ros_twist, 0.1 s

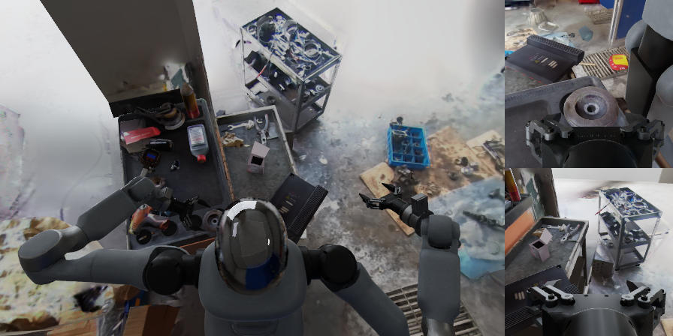R 304 -460 168, 74 32 -59, 38 -92 -2, 102. L 249 177 30, -18 -76 -63, -98 18 6, 102. Camera -127 -1 1198, 46 -1 -89, -3 -100 -1

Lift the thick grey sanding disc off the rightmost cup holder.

right_twist: {linear: {x: 0.000, y: 0.000, z: 0.000}, angular: {x: 0.00, y: 0.00, z: 0.00}}
right_gripper: {position: 0.102}
left_twist: {linear: {x: -0.008, y: -0.063, z: -0.047}, angular: {x: 0.00, y: 0.00, z: 0.00}}
left_gripper: {position: 0.102}
